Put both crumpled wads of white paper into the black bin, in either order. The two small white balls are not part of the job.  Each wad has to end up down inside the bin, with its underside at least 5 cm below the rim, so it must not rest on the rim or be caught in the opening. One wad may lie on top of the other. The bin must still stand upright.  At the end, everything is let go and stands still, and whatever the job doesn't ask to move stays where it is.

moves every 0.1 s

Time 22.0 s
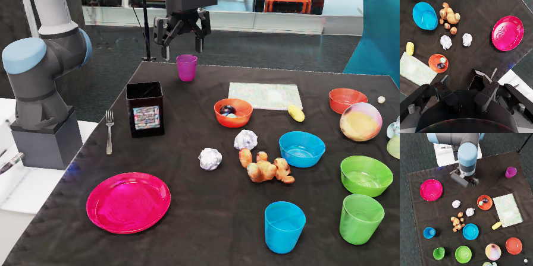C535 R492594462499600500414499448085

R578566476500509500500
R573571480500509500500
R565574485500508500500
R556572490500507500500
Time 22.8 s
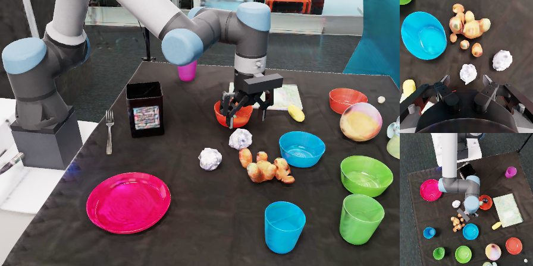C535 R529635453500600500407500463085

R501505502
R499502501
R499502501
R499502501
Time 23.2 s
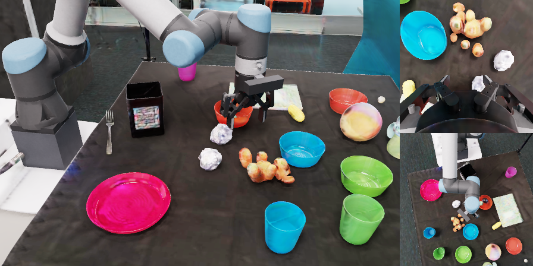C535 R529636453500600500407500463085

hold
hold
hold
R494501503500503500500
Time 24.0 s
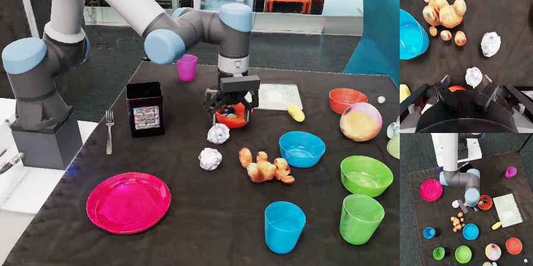C535 R517637459499600500401499486085

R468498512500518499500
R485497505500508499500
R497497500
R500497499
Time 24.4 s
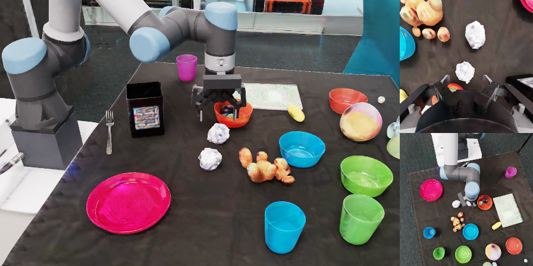C535 R511637462500600500400500497085

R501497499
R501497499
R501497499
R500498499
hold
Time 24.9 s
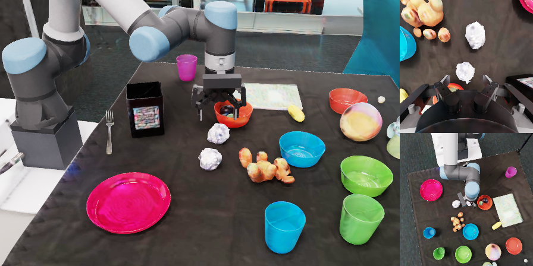C535 R511636461500600500400500497085

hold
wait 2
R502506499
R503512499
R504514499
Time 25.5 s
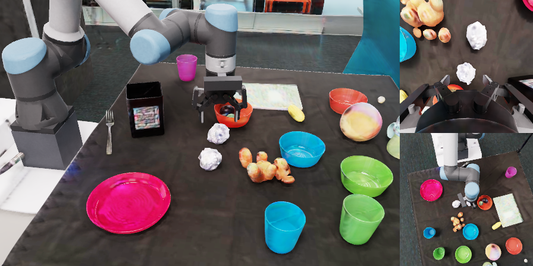C535 R512638461500600500400500497085

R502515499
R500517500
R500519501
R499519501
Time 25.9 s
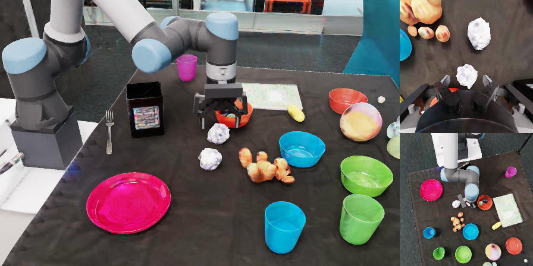C535 R512643461501600500400501497085

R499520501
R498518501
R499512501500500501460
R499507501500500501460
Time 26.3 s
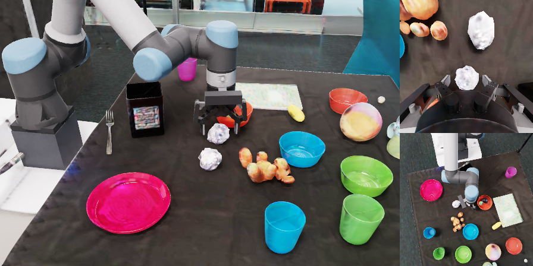C535 R512648461501600500400501497075

R499504501500500501460
R499503501500500501460
R499503501500500501460
R499502502500500501460
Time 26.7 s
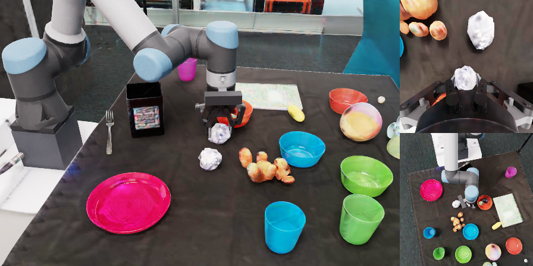C535 R512648461500600500400500497046

R499502501500500500460
R499502501500500500460
R499502501
R499502501
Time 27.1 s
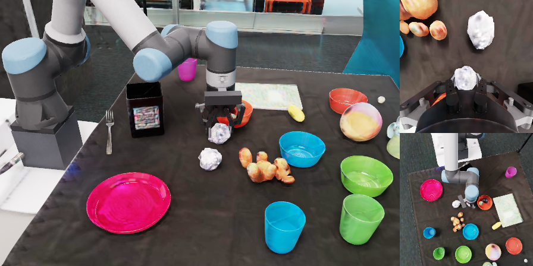C535 R512648461501600500400501497046

R499502501
R499502501
R499496501
R499490501
R500485501
R501483500
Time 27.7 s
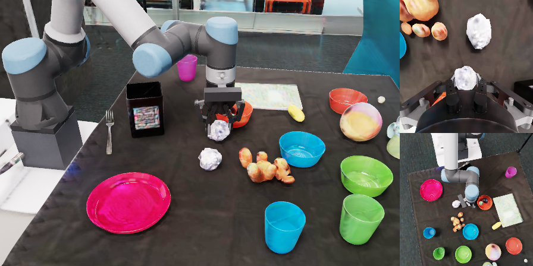C535 R511645461500600500400500497046

R501483500
R501483500
R501482500
R502481499
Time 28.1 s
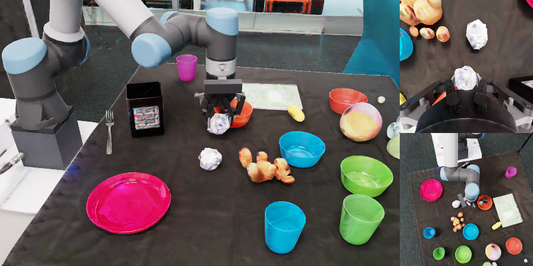C535 R511639461500600500400500497046

R502481499
R502482499
R501488500
R501493500
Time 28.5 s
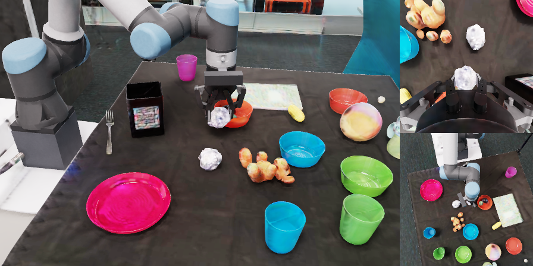C535 R511634461500600500400500497046

R502497500
R501498500
R501498500
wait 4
R498497500500499500490
R492491501500496500490
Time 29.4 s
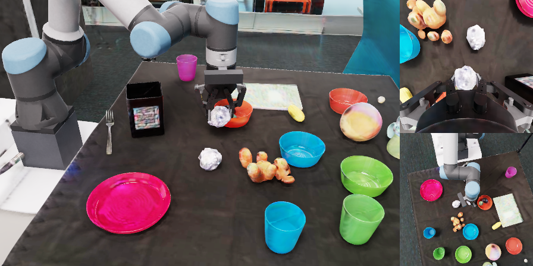C535 R511633461500600500400500496046

R482483502500491500490
R472475504500485500490
R463470506500481500490
R455467509500478501490
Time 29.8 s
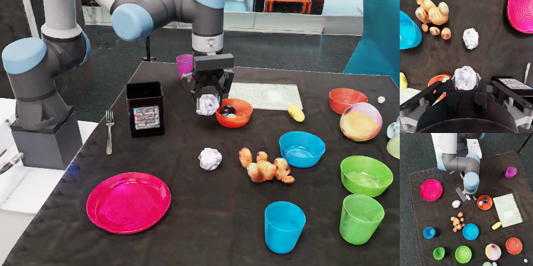C535 R501624463500600499403500477046

R449468511500476501490
R446470513501474501490
R444474515501473500490
R444478517501474500490
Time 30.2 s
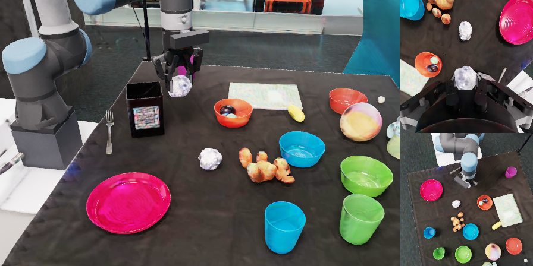C535 R482612468500600500415500447046

R446483518500475500490
R450488517500476500490
R456492516500479500490
R463496514500482501490
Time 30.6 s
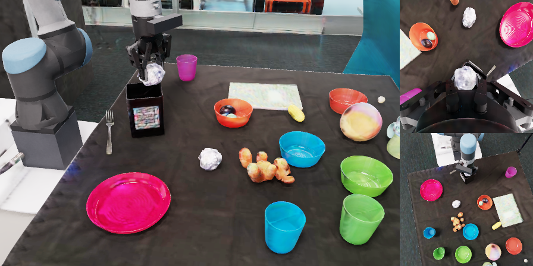C535 R465607474501600500434500425046

R472499511500487501490
R482501507500491501490
R492502503501497500490
R497503501
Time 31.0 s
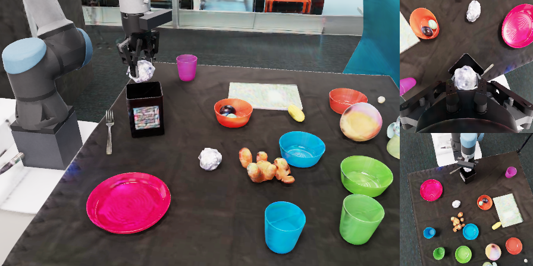C535 R459607476501600499442500419046

R498503500
R498503501
R499503501
R499503501
hold
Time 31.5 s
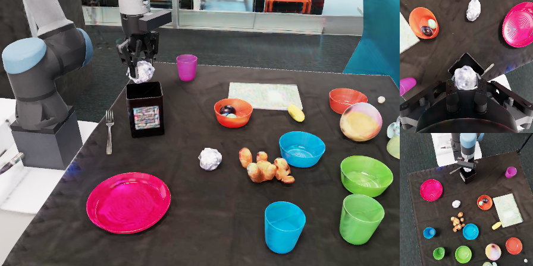C535 R459607476500600500441500419046

hold
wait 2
R500506500
R500512500
R501516500
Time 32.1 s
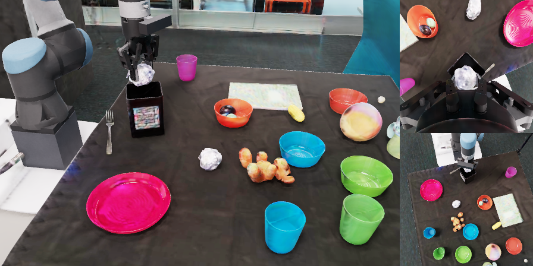C535 R459610477500600500441500419046

R501517499
R501512499
R500512500
R500512500
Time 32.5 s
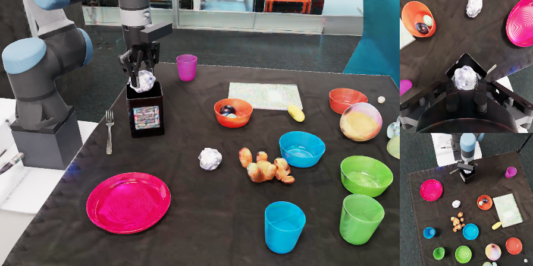C535 R459615476500600500441500419046

R500516500
R500516500
R500517500
R500517500
